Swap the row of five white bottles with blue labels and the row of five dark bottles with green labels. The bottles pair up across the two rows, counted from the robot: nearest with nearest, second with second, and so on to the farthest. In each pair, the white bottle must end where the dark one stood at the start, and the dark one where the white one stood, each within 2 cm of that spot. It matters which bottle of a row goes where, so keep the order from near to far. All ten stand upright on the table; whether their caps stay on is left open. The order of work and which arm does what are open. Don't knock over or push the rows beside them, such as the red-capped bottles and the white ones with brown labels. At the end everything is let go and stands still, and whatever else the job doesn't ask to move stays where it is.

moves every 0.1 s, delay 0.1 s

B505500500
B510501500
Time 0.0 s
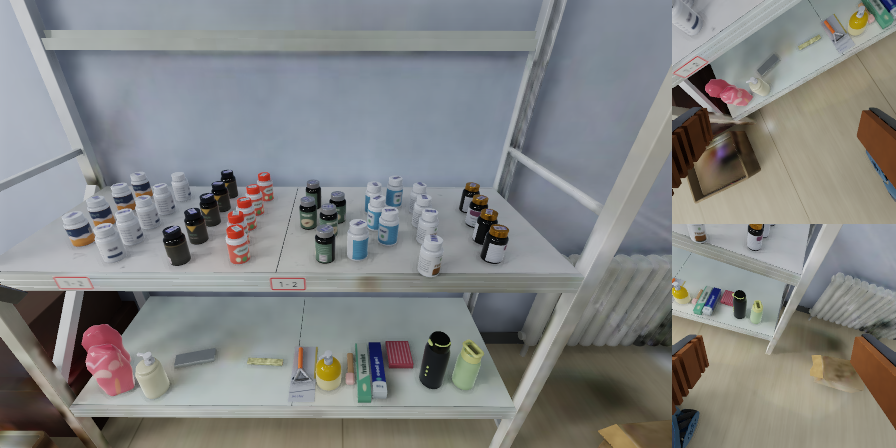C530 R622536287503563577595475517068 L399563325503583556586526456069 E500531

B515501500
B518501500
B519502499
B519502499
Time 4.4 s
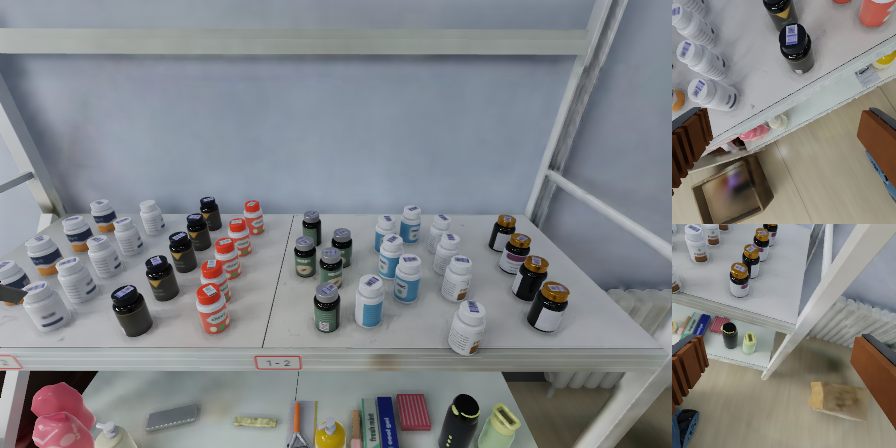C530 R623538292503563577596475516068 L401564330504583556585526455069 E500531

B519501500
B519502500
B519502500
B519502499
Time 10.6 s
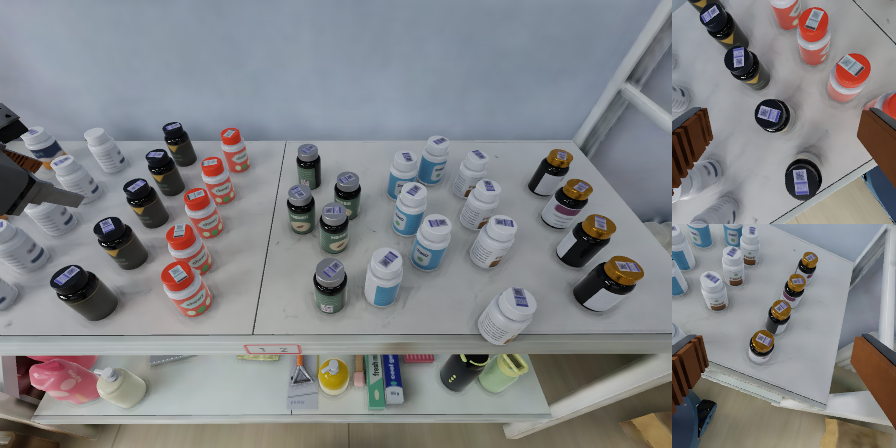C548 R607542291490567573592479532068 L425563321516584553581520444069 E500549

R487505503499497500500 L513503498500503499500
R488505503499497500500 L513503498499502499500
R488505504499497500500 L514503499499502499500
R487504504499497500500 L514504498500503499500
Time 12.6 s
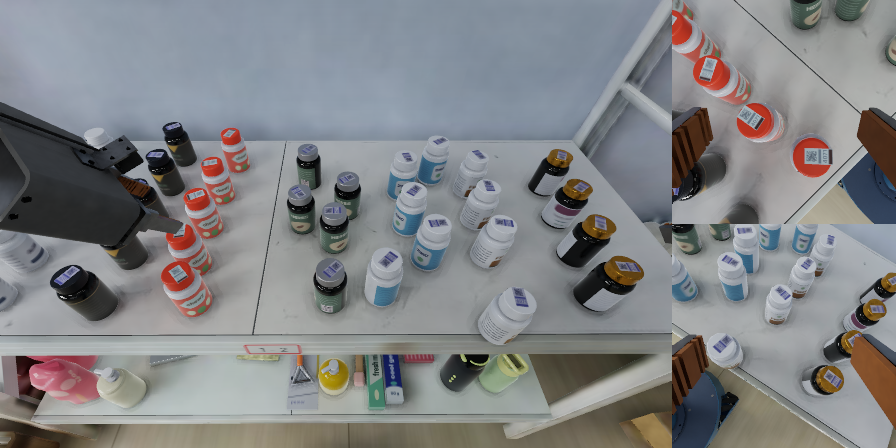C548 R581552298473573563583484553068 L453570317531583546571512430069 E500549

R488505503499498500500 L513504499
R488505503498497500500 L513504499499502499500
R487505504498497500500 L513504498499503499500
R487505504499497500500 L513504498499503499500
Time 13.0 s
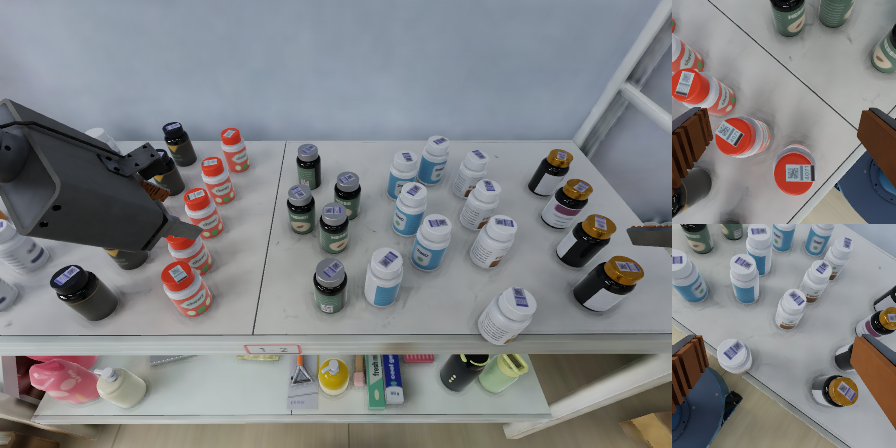C548 R575554300471574561581485557068 L458572317534583544568510428069 E500549

R488505503499497500500 L513503498
R488505503499497500500 L513503499500502499500
R487505503499497500500 L513504499500503499500
R487505503499497500500 L513504499499503499500
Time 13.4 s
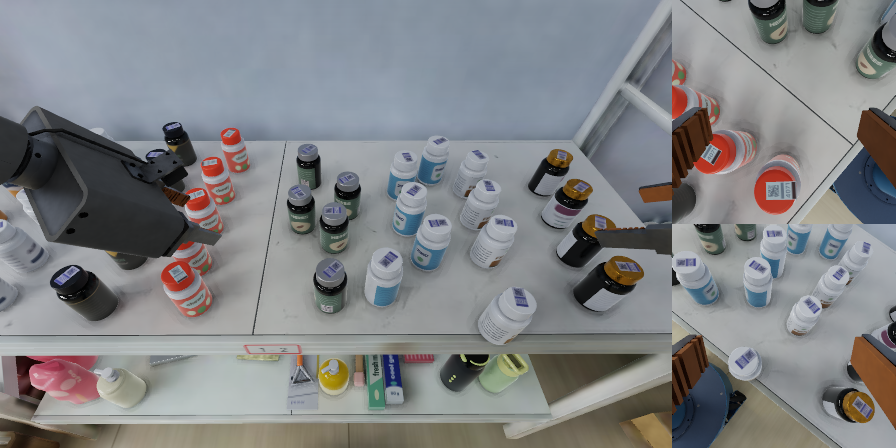C548 R570556301468575558579487560068 L464574316537583542566509425069 E500549

R488505503499497500500 L513504498
R488505503499498500500 L514504498500502499500
R488505503499498500500 L514504499500503499500
R487506503498497500500 L513503499499503499500
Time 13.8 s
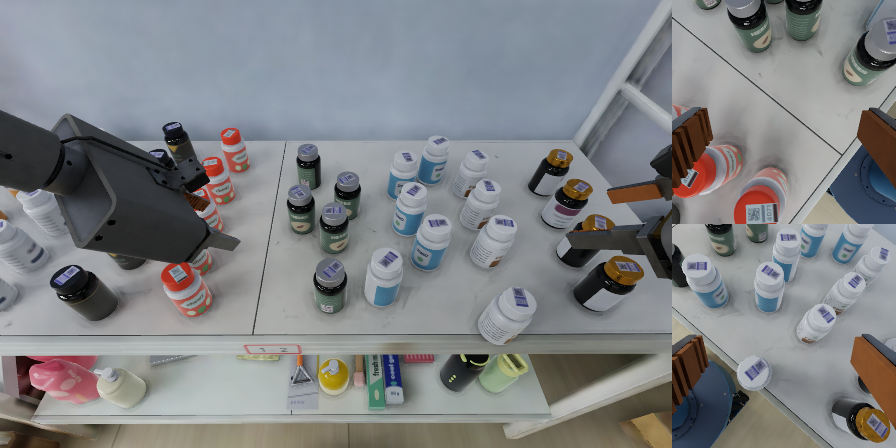C548 R565558302466576556576488563068 L469575315539583540563507423069 E500549

R487506503498497500500 L513504498
R488505503499497500500 L513504498499502499500
R488505503499497500500 L513504498499503499500
R487505503499497500500 L513504498500503499500
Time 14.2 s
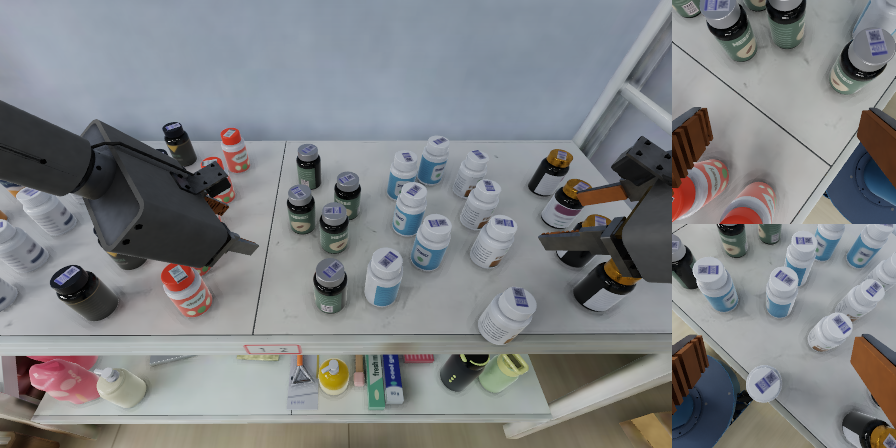C548 R560561304463577553574489567068 L475577315542583537561505421069 E500549

R487506503499497500500 L513504498500503499500
R488506503499497500500 L513503499499502499500
R488506503499497500500 L514503499499502499500
R488505503499497500500 L514504498499503499500
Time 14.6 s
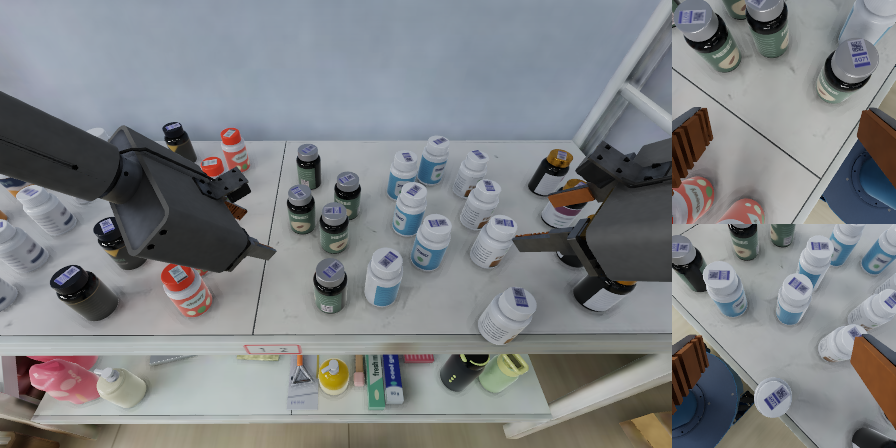C548 R555563305461577550571490570068 L480578314544582535558504418069 E500549

R487505503498497500500 L513504498
R487506503498497500500 L513504498500502499500
R488506503 L513504498500503499500
R488506503499497500500 L513503498499503499500
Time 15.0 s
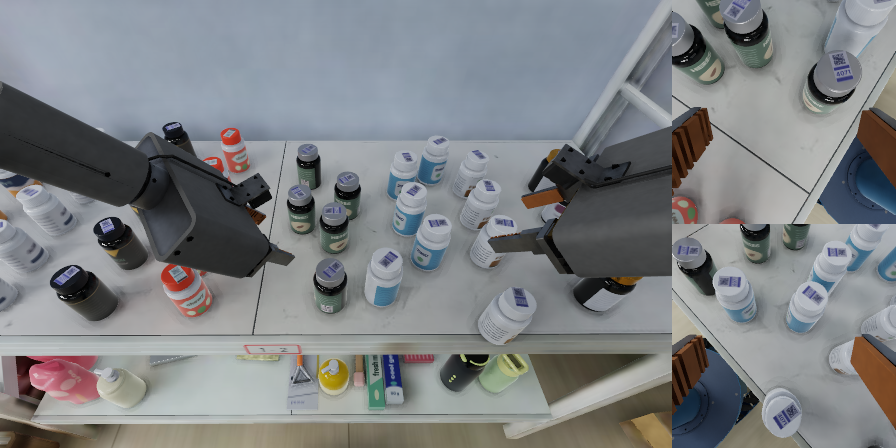C548 R549565306459578547568492573068 L486580313547582533555502416069 E500549

R488506503499497500500 L514503498499503499500
R488506503499497500500 L514503499
R488506502499497500500 L513504499499502499500
R487506502498497500500 L510503498
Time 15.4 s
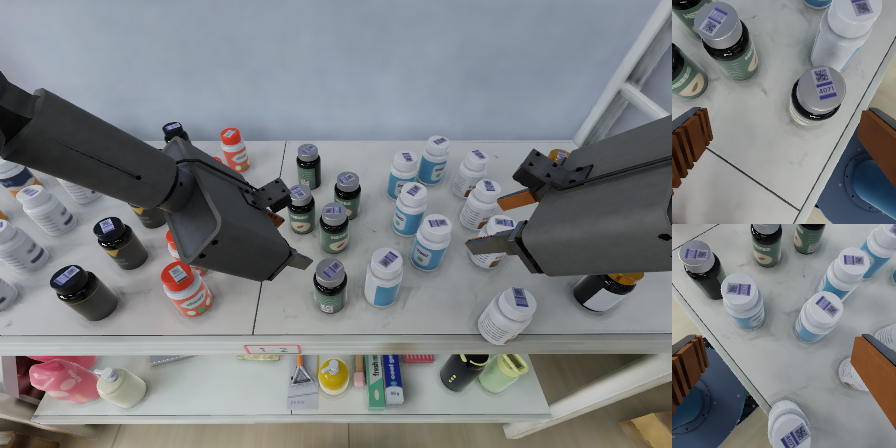C548 R544568308457579544565493576068 L491581313549582530552501415069 E500549

R487506503 L508502498500502499500
R488506503499498500500 L504501500
R488506503499497500500
R488506503499497500500
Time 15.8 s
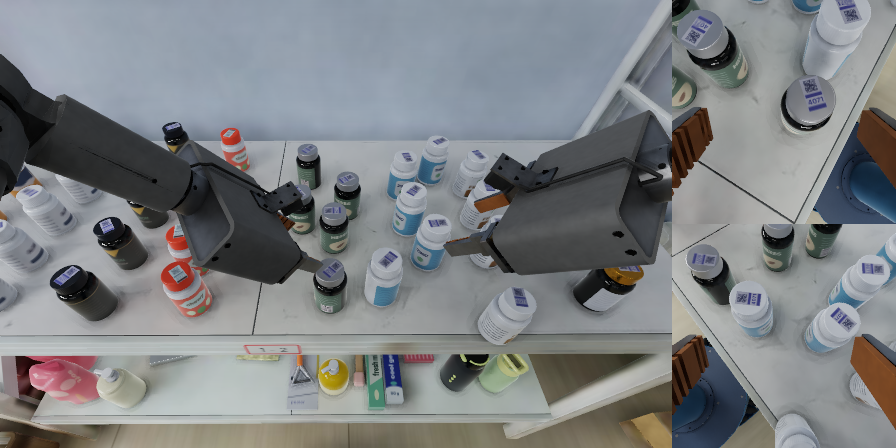C548 R539570309455580541562495578068 L494582312550581529550500413069 E500549

R488507503499497500500
R488507503499497500500
R488507502498497500500
R488507502498497500500
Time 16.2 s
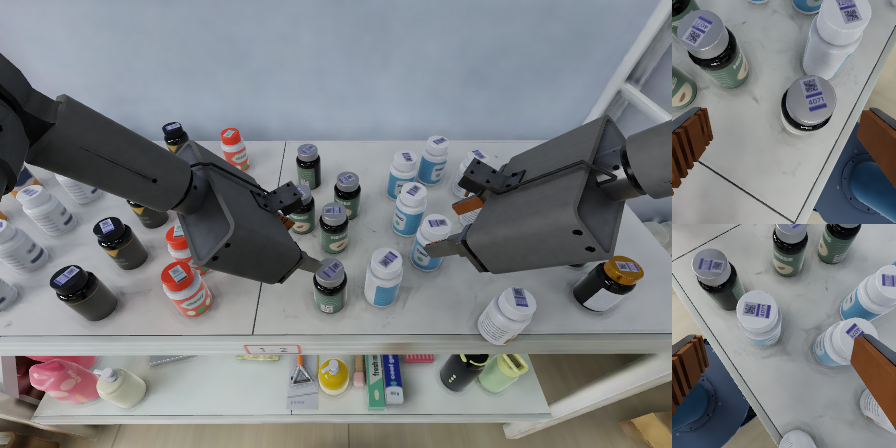C548 R534573311454580538559496581068 L494582312550581529550500413069 E500549

R488507503
R489507502499498500500
R490506502499497500500
R493504502
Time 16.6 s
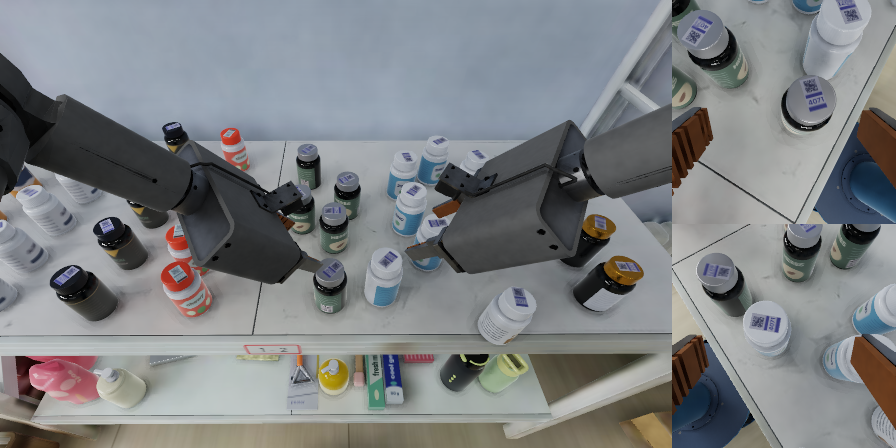C548 R530575312452581534556498583068 L494582312550581529550500413069 E500549

R493504501
R493505501499499500500
R493505502499498499500
R496503501
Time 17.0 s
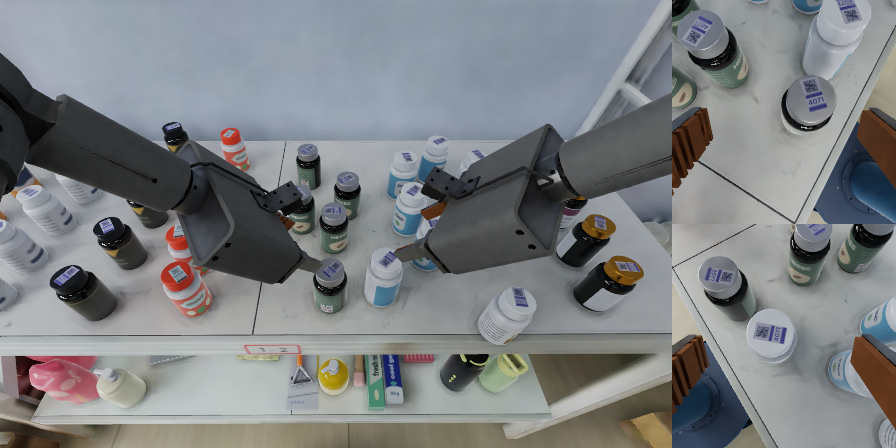C548 R527577313452581533554498584068 L494582312550581529550500413069 E500549

R496503500
R495503501500499500500
R495504501
R496504501499499500500
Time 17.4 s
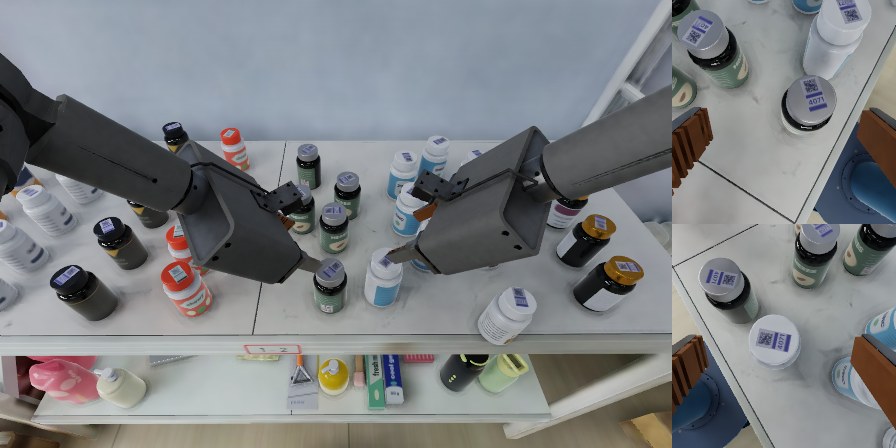C548 R525578313452582532553498585068 L494582312550581529550500413069 E500549

R496503501
R497502501
R497503500500499500500
R497503500
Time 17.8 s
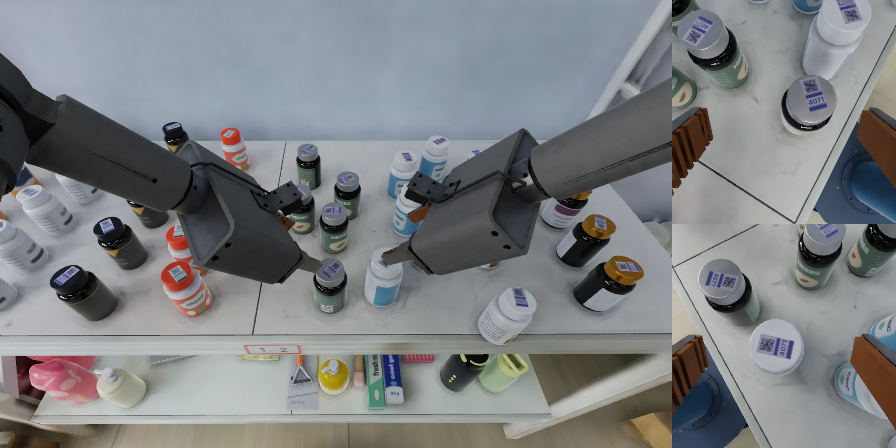C548 R524580313452582531552499585068 L494582312550581529550500413069 E500549

R498502501
R498502501
R498502500500499500500
R498502500
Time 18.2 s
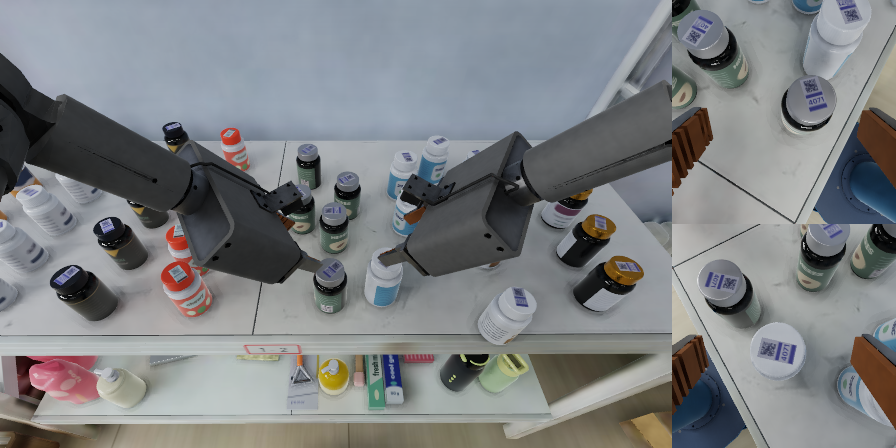C548 R523581314451582530551499586068 L494582312550581529550500413069 E500549

R498501501
R498501501
hold
R499502500
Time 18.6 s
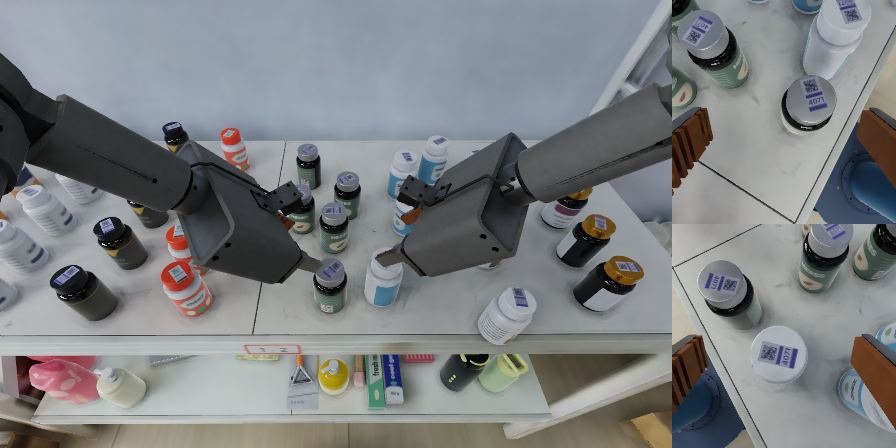C548 R522581314451582530551499586068 L494582312550581529550500413069 E500549

R498502500499499500500
R498502500
R498502500
R499502500
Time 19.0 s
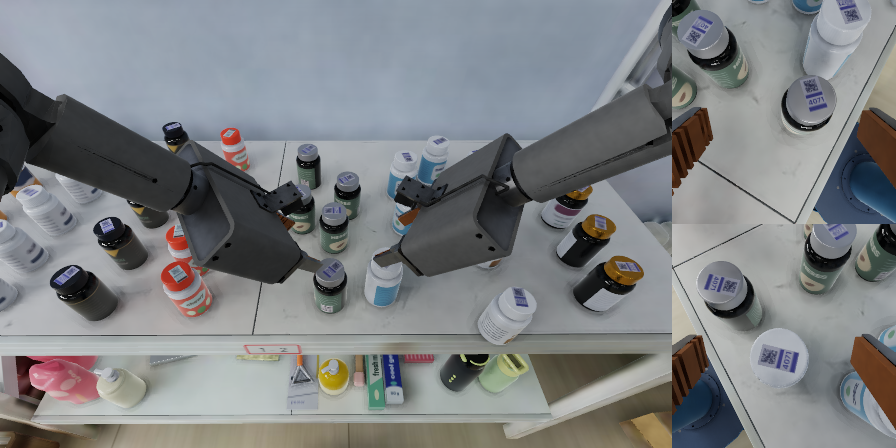C548 R521582314451582529550500586068 L494582312550581529550500413069 E500549

R499501501
hold
hold
hold
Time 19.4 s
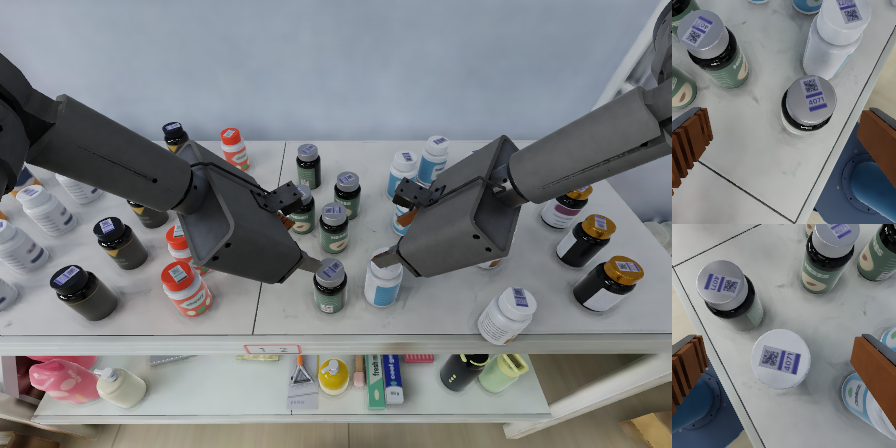C548 R521582314451582529550500586068 L494582312550581529550500413069 E500549

hold
R498505500
R497510501
R498513501
R498513500
R499513500
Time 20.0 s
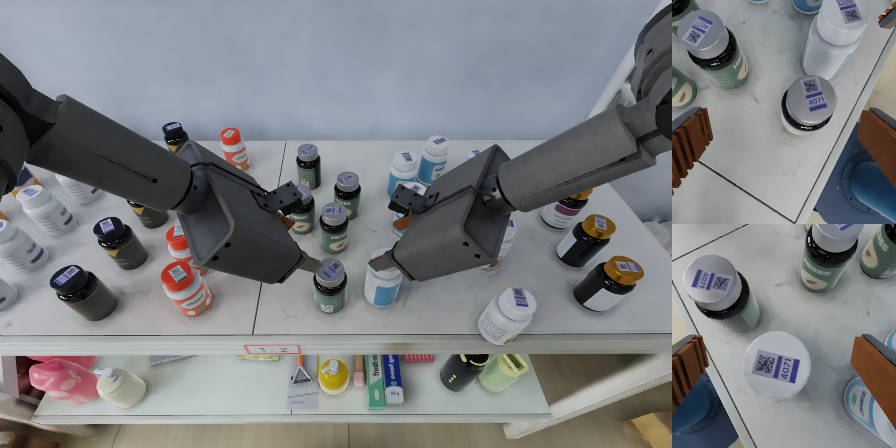C548 R520586315451582529551500586068 L494582312550581529550500413069 E500549

R500513500
R500514500
R500514500
R500513500
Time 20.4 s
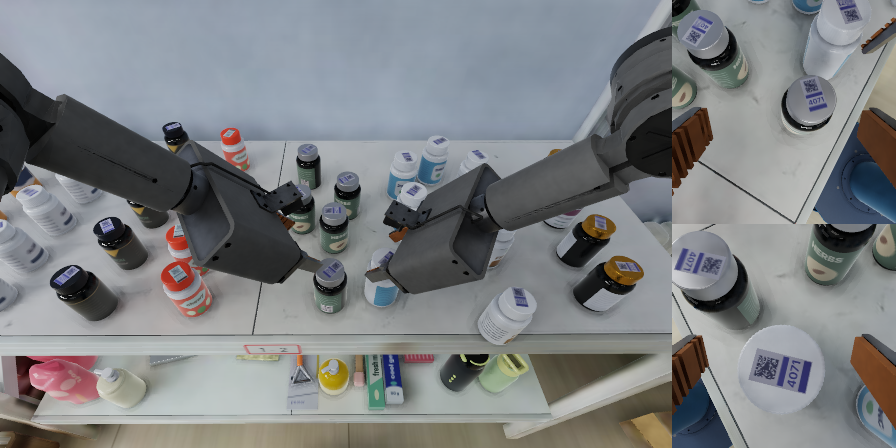C548 R520592315451582529550500587068 L494582312550581529550500413069 E500549

R500513500
R500513500
R500512500
R500510500
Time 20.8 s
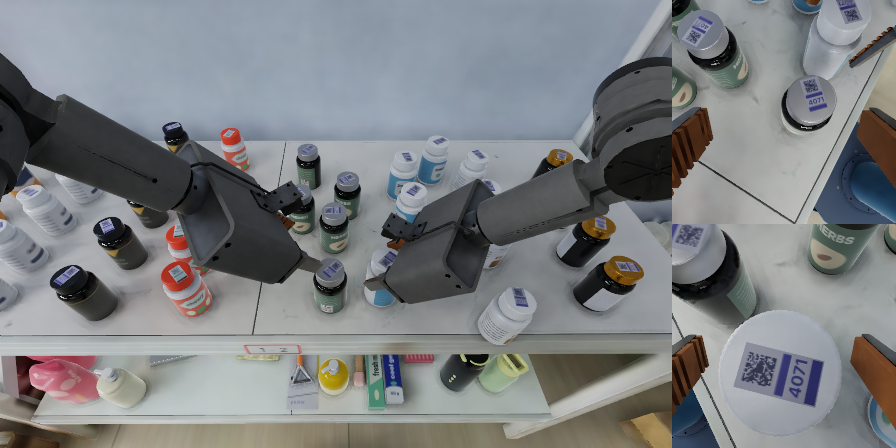C548 R520597315451582529550500587068 L494582312550581529550500413069 E500549

R500507500
R500503500500500500469
R500501500500500500469
R500500500500500500488
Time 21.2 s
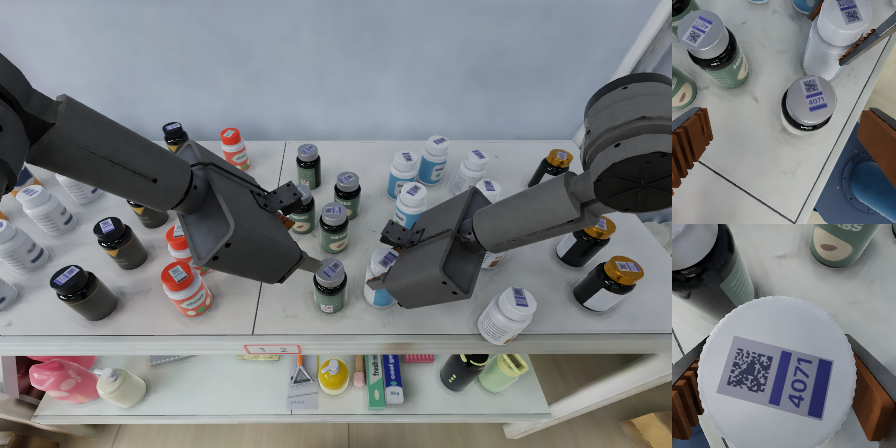C548 R520600315451582529550500587049 L494582312550581529550500413069 E500549

R500500500500500500489
R500500500500500500489
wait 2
R500497500
R500494500
R502482500500499500490
R505469500500497500490
R514467501500492501490
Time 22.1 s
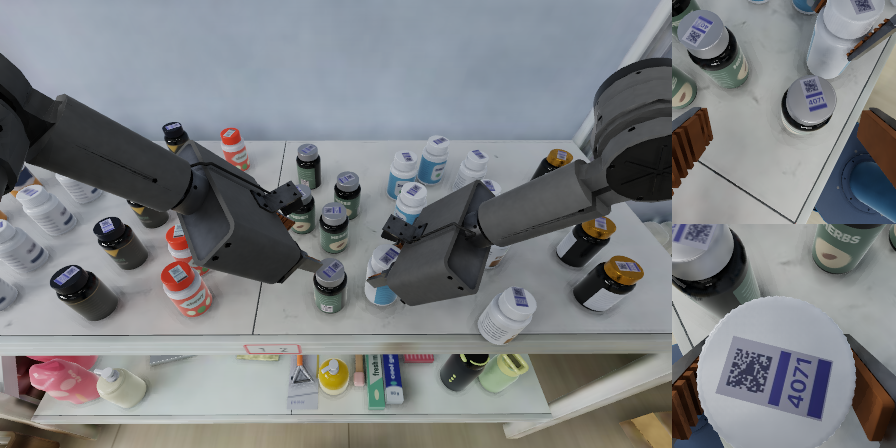C548 R520593314450582527548500588050 L494582312550581529550500413069 E500549

R523471501500488501490
R527474501500487500490
R527475500500487500490
R526476500499487501490
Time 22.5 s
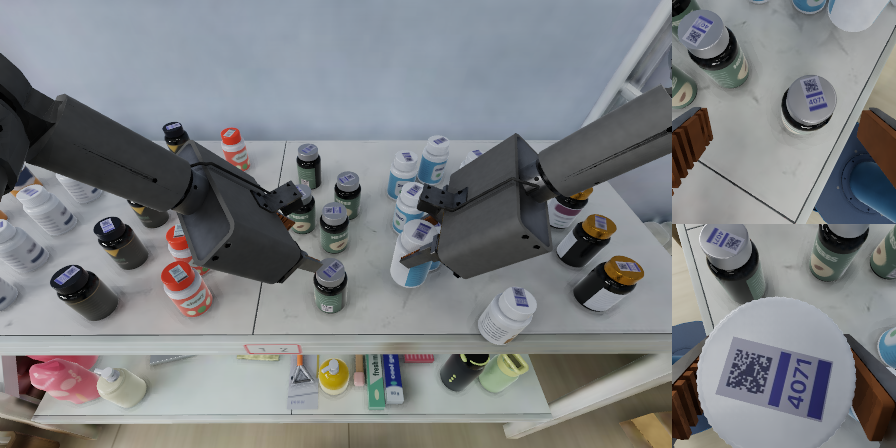C548 R531582314446582517528499596050 L494582312550581529550500413069 E500549

R526476500499487501490
R524478500500488500490
R523480500500488500490
R513489500500494500490
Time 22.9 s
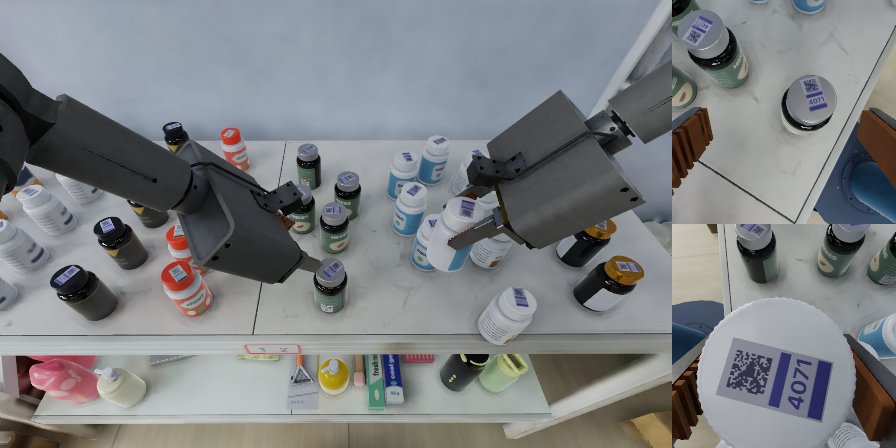C548 R540574314443582507511500599050 L494582312550581529550500413069 E500549

R503497500
hold
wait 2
L504500499
L508500499
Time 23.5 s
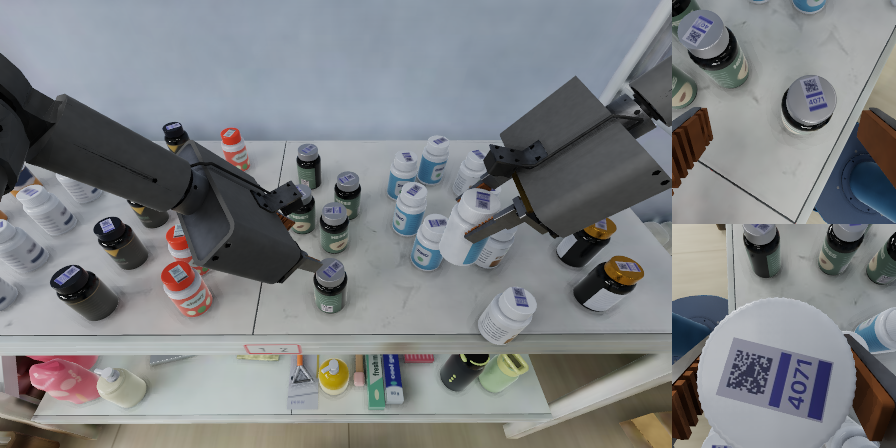C548 R542572314443582505509500600050 L494582312550581529550500413069 E500549

L507500500
L507500500
L507500500
L506500500
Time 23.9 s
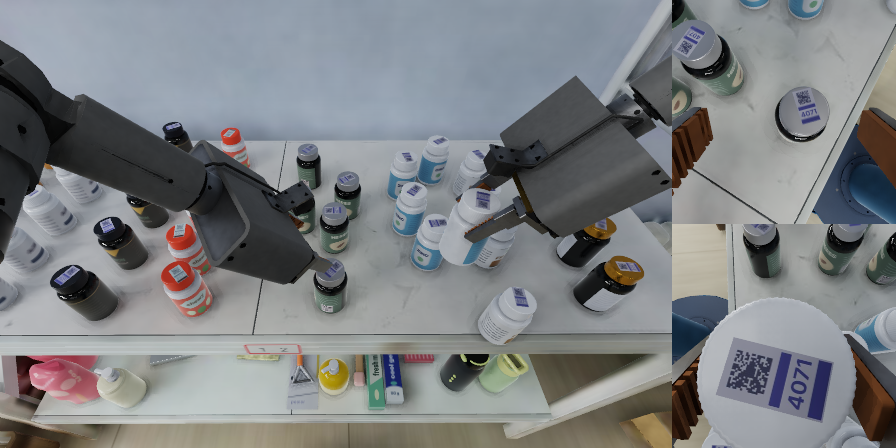C548 R542572314443582505509500600050 L497582312550581529550500413069 E500549

L505500500
L505500500
L505501500
L505500500
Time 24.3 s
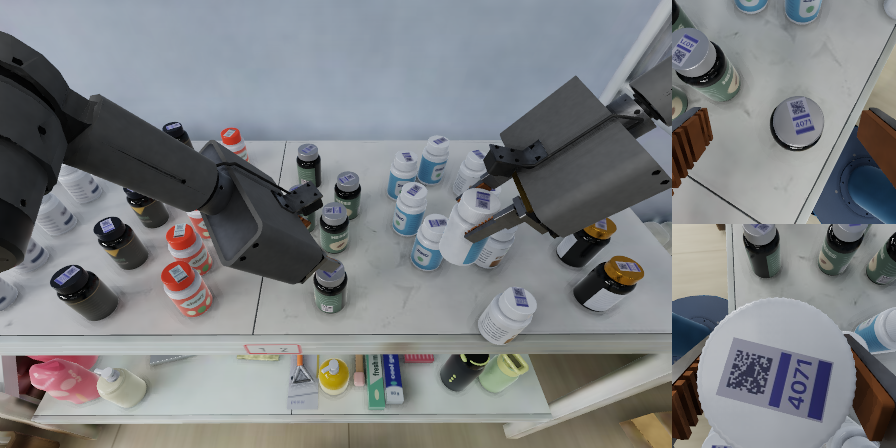C548 R542572314443582505509500600050 L499582312550581529550500413069 E500549

L504500500
L503500499
L503500500
L503500500
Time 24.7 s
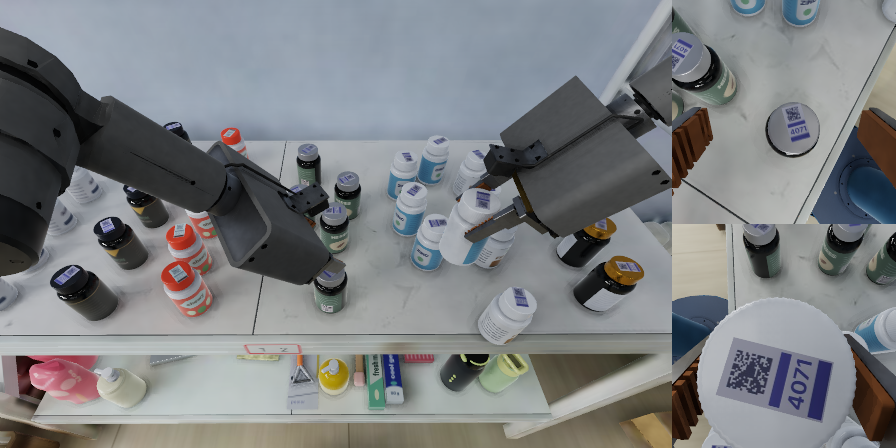C548 R542572314443582505509500600050 L501582312550581529550500413069 E500549

L503500500
L502500500
L502500500
L503500500
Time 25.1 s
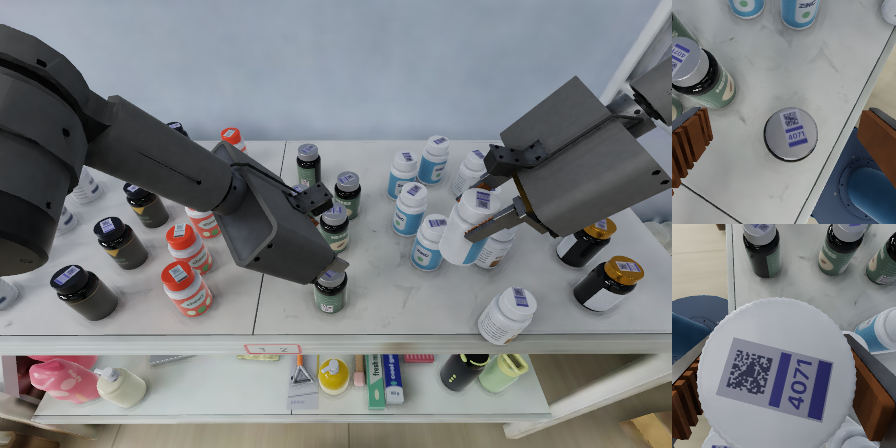C548 R542572314443582505509500600050 L502582312550581529550500413069 E500549

L503500500
L502500500
L502500500
L503500500
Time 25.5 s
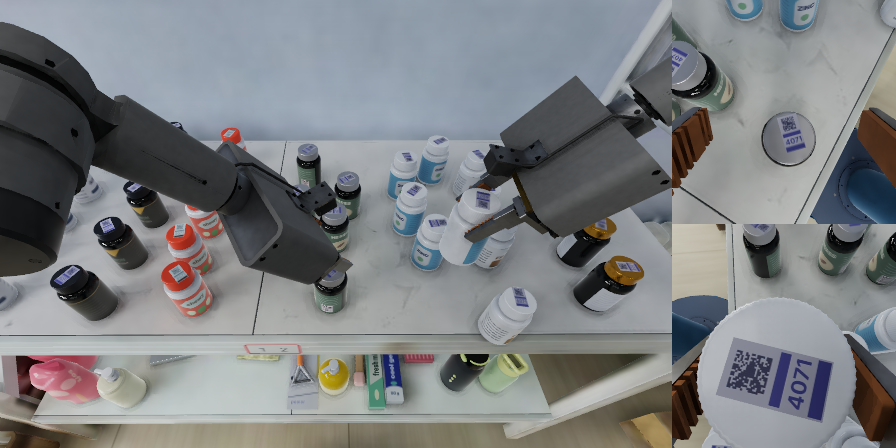C548 R542572314443582505509500600050 L503582312550581529550500413069 E500549

L503500499
L502500499
L501500500
hold
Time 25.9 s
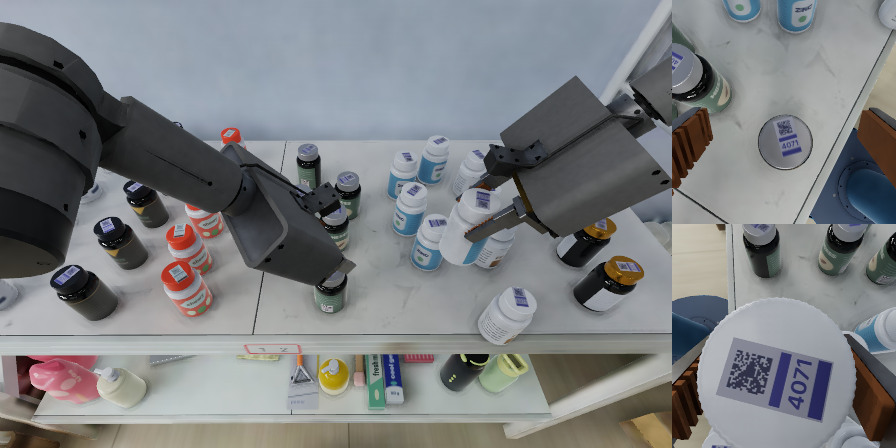C548 R542572314443582505509500600050 L504582312550581529550500413069 E500549

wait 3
L500505500
L499511499
L499513499
L499513499
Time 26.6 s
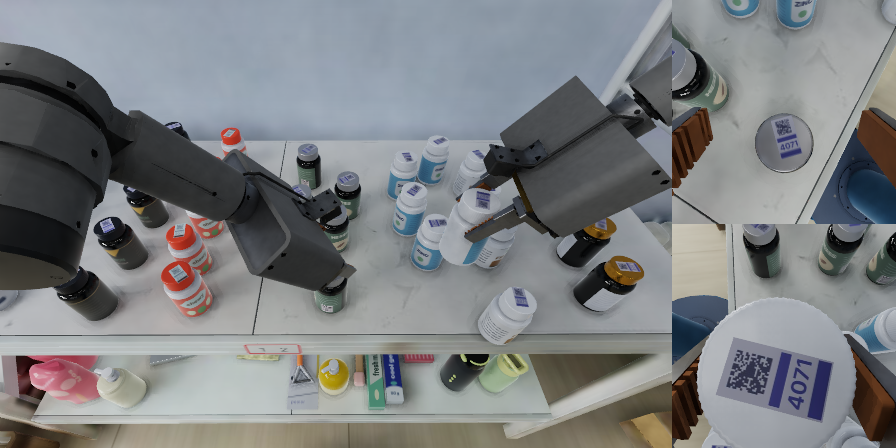C548 R542572314443582505509500600050 L504585312550581529550500413069 E500549

L499513500
L500514500
L500514500
L500514500
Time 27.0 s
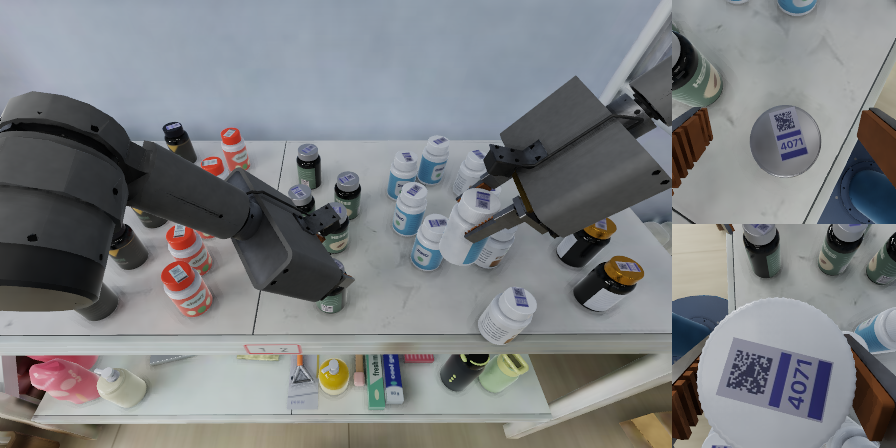C548 R542572314443582505509500600050 L504591312550581529550500413069 E500549

L500513500
L500513499
L500513499
L500513500
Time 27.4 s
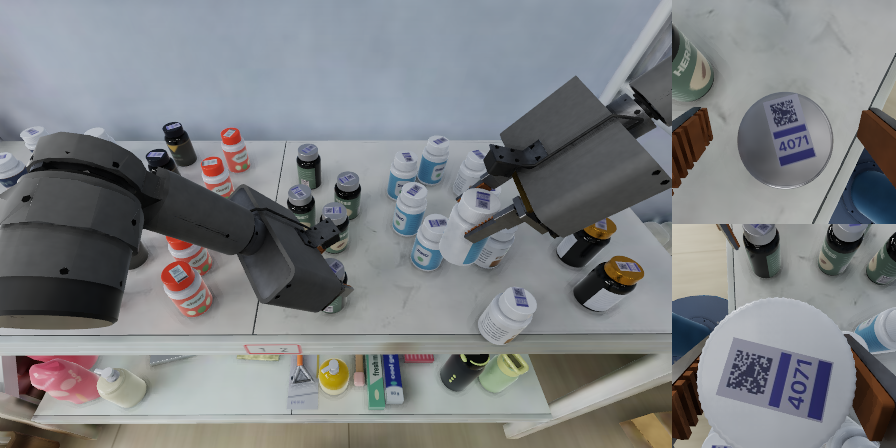C548 R542572314443582505509500600050 L504596312550581529550500413069 E500549

L500510500
L500507500
L500504500499500501469
L500501500499500501469
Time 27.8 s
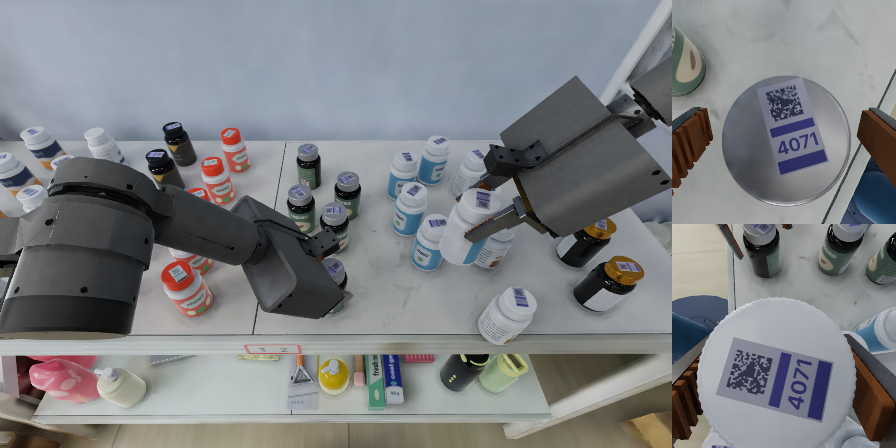C548 R542572314443582505509500600050 L503600312550582529550500413059 E500549

L500500500500500500489
L500500500500500500490
L500500500500500500490
L500500500500500500490
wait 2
L500498500
L500495500
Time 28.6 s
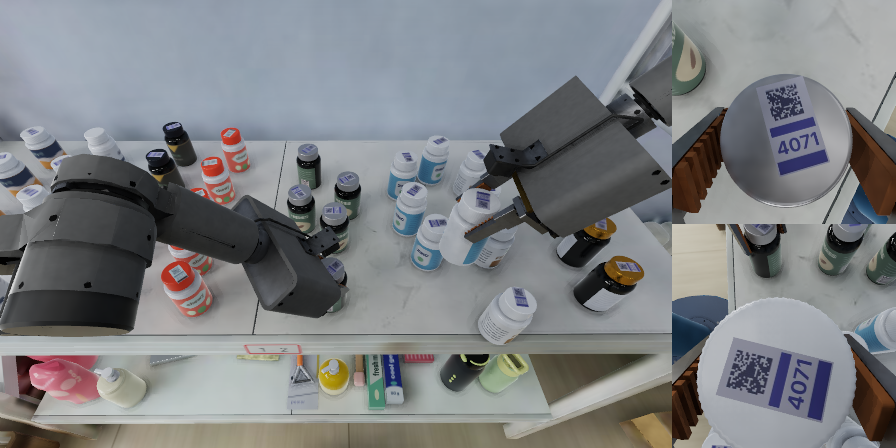C548 R542572314443582505509500600050 L503600312550582528550499413048 E500549

L501484500
L502474501
L512472502
L521474503
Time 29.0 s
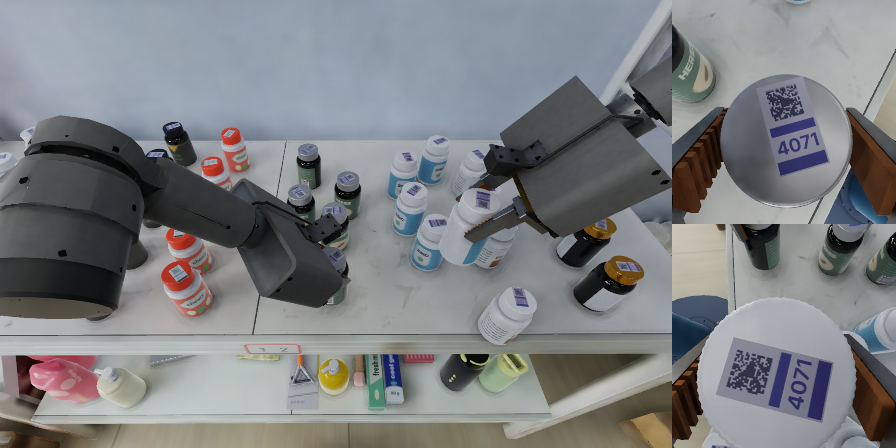C548 R542572314443582505509500600050 L505593312550582528550499414048 E500549

L517484502
L511492501
L505496501
hold
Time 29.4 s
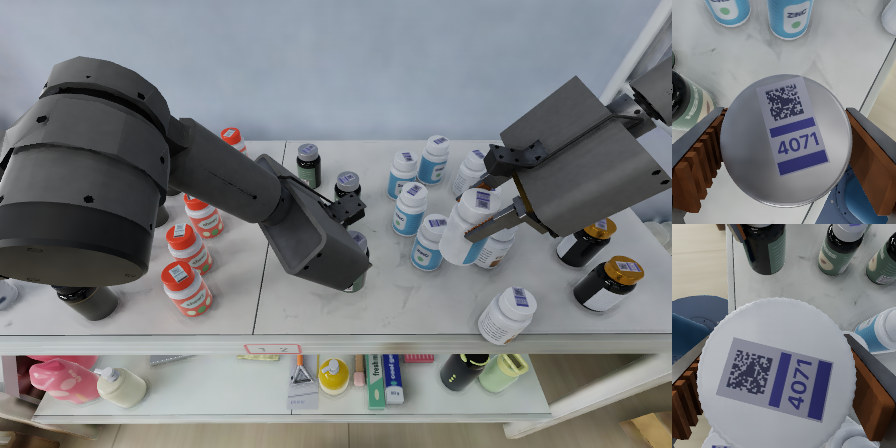C548 R542572314443582505509500600050 L511587313550582528550499413048 E500549

hold
hold
L504503500
L508506501
L511506502
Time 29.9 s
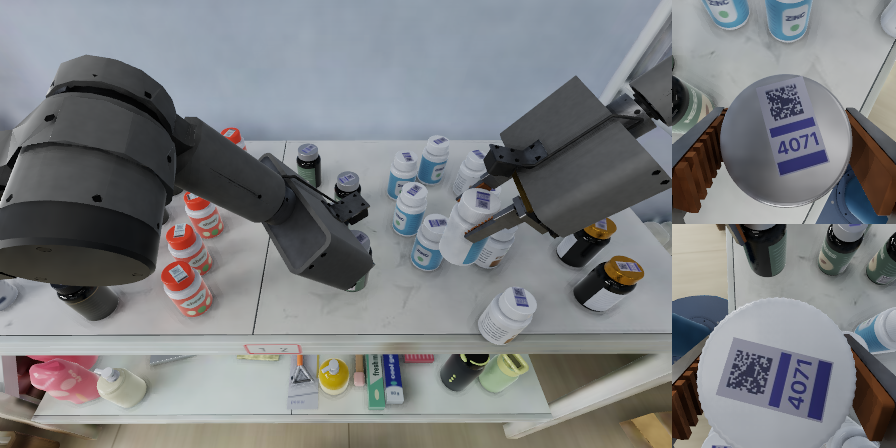C548 R542572314443582505509500600050 L512587313550582528550500413048 E500549

L512505502
L512505501
L512506502
L512506502
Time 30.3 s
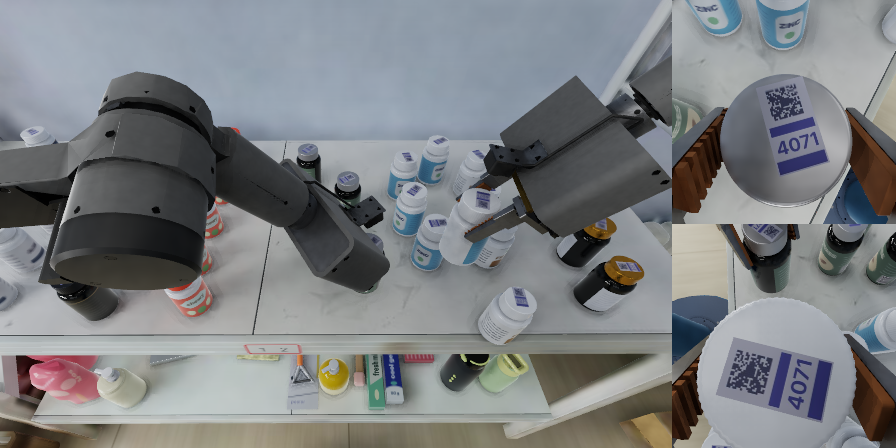C548 R542572314443582505509500600050 L516589314550582528550500413048 E500549

L512507501
L511508501
L510509501
L507511501
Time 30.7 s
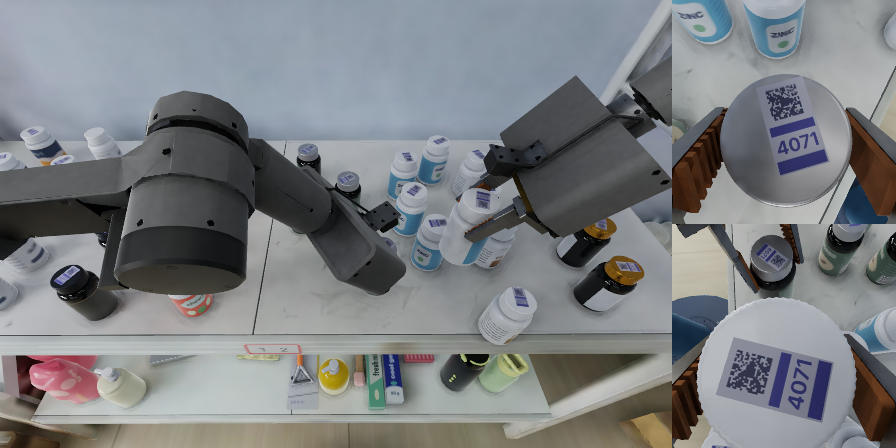C548 R542572314443582505509500600050 L521592315550582528550500413048 E500549

L504512501
L502513500
L501513499
L500509500
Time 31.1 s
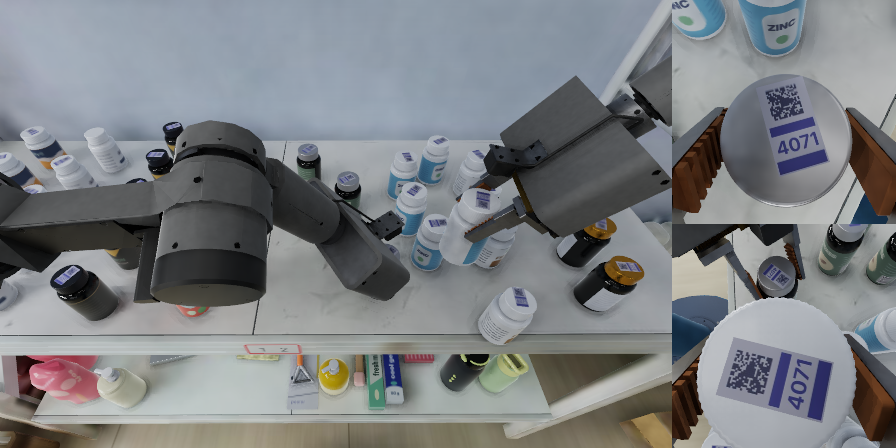C548 R542572314443582505509500600050 L523597315550582529550500414048 E500549

L500506500
L500503500500500500515
L500501500500500500515
L500500500500500500506
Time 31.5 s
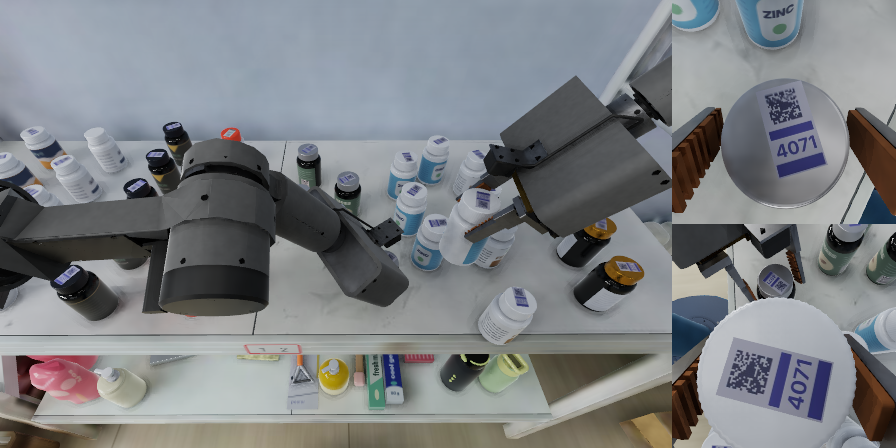C548 R542572314443582505509500600050 L523600315550582528550500413059 E500549

hold
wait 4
L500491500
L500481500
L498468501501501500500
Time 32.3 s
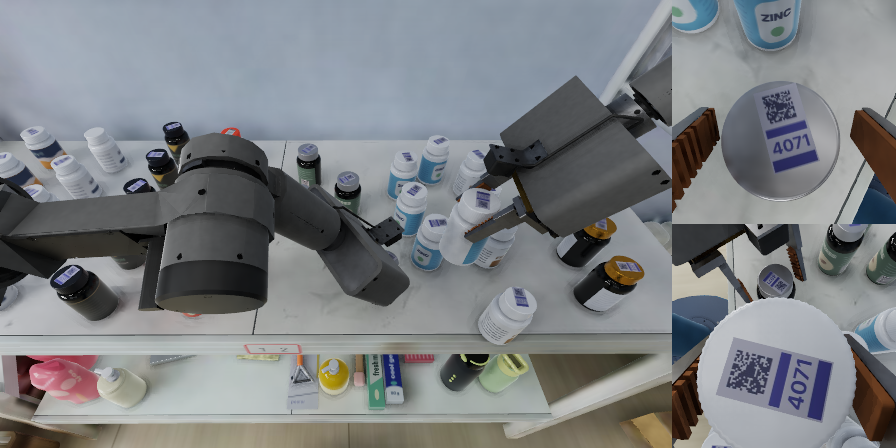C548 R542572314443582505509500600050 L523598315550582528550499413062 E500549

L495460502501502500500
L483463507500507499500
L473470512500511499500
L467473514499512500500
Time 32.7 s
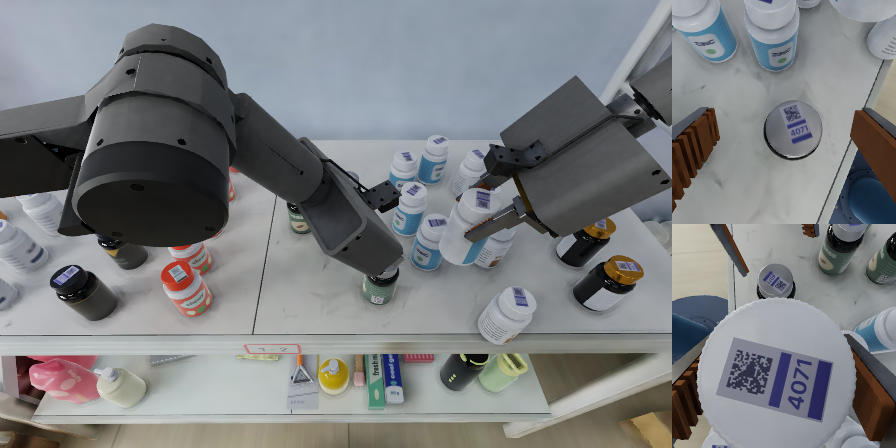C548 R542572314443582505509500600050 L518583316552582525542500409062 E500549

L466474514499512500500
L466474514499512499500
L466474513499513499500
L467475513499513500500
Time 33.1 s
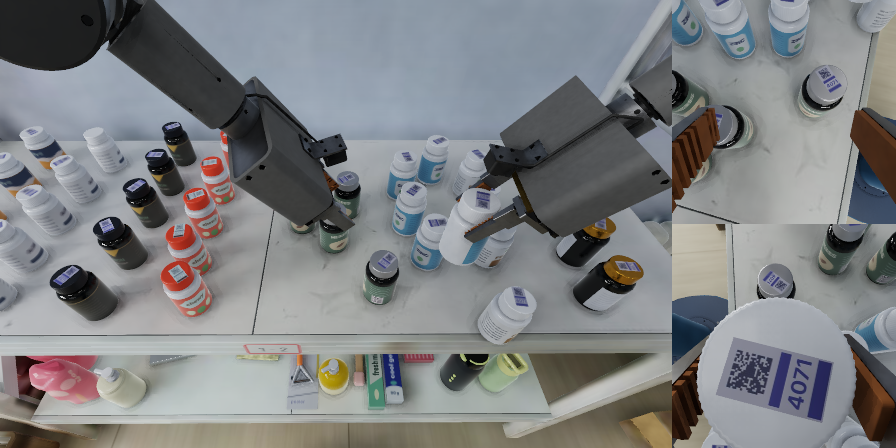C548 R542572314443582505509500600050 L504572322556582513523500403062 E500549

L467475513500513500500
L471478511500511500505
L474480510499509500505
L486489505499505500500
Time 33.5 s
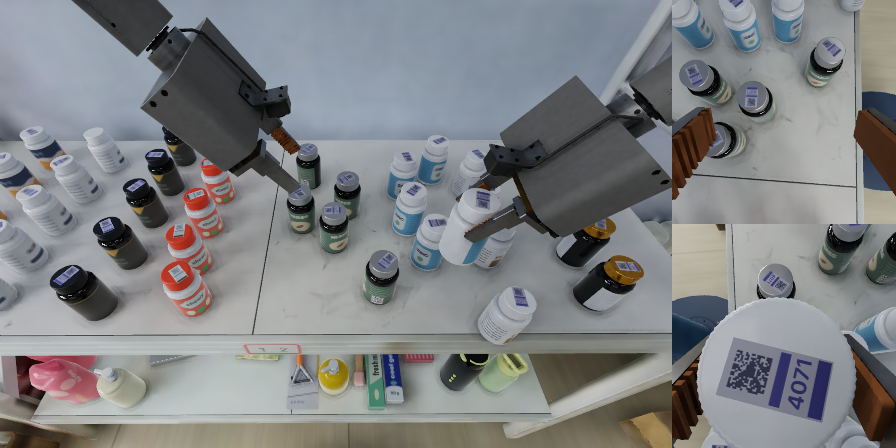C548 R542572314443582505509500600050 L490563328557582503505501400066 E500549

L497497500
hold
hold
hold
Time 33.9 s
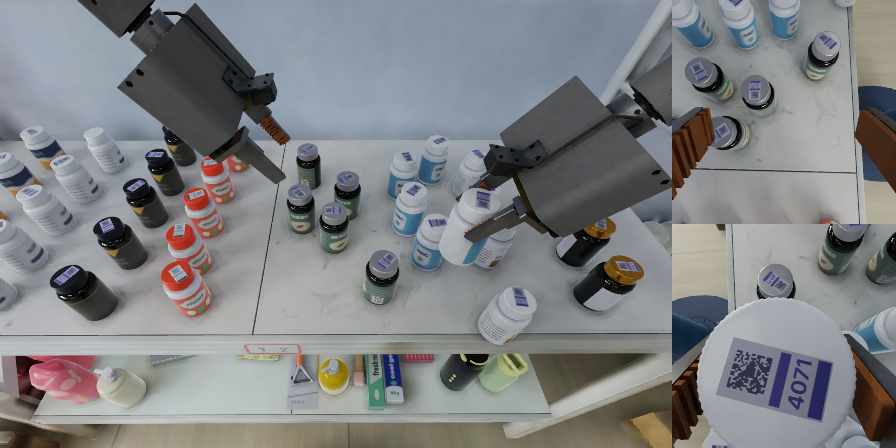C548 R542572314443582505509500600050 L488561329557582501502500400067 E500549

hold
R495499500
R489498499
R487497499500501500490
R487497499
R486498499500502500490
